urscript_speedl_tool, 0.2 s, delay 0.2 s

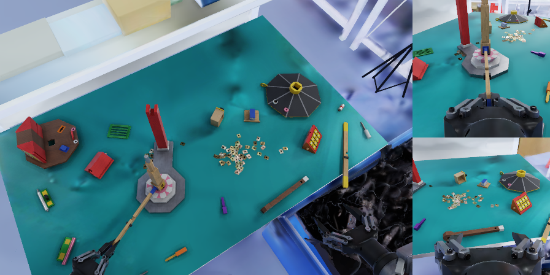R 320 760 166, -30 59 75, 92 -1 38, 90. L -247 842 102, 46 50 73, 85 -1 -53, 8. Camera 906, 0 89 45, 100 0 0

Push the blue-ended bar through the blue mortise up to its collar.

speedl(in_tool([0.000, 0.000, 0.000, 0.00, 0.00, 0.00]), a=5) # right
rq_move(0) # right
speedl(in_tool([0.014, 0.000, 0.024, 0.00, 0.00, 0.00]), a=5) # left
rq_move(255) # left
